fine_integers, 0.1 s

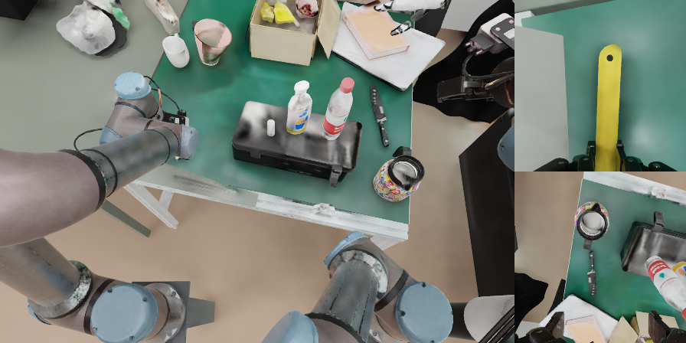R 375 -362 438, 49 0 -87, 1 100 1, 87. L 496 330 31, 0 0 -100, 89 -45 0, 23. Camera 8 17 911, 41 2 -91, 0 -100 -2
37509,-36238,43779,204,26320,100,8739,49624,32959,3105,26701,16523,-6,2270

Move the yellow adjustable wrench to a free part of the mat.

37511,-36238,43780,203,26320,101,8743,49370,33081,3010,26784,16488,-110,21
